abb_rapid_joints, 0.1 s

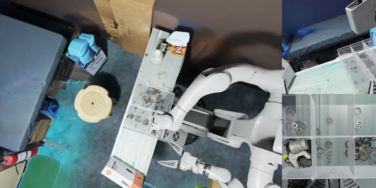R joints 16 7 -114 -72 64 -63 41, 460 105 38, 1 1 -100, 100 4 1, 13. L joints 167 42 -23 -165 -24 20 31, 360 269 158, 93 2 -37, -11 -95 -30, 119. Camera 556 99 1278, 4 -9 -99, -94 -34 0
T_ROB_R: MoveAbsJ [15.8,7.1,-113.9,-71.7,64.5,-62.6,40.6], vmax, fine, tool0;
T_ROB_R: g_MoveTo 13.4;
T_ROB_L: MoveAbsJ [167.2,41.8,-22.8,-165.2,-24.1,20.4,31.5], vmax, fine, tool0;
T_ROB_L: g_MoveTo 118.8;

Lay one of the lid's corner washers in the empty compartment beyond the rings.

T_ROB_R: MoveAbsJ [16.7,6.5,-113.6,-72.6,65.0,-63.2,40.7], vmax, fine, tool0;
T_ROB_R: g_MoveTo 14.9;
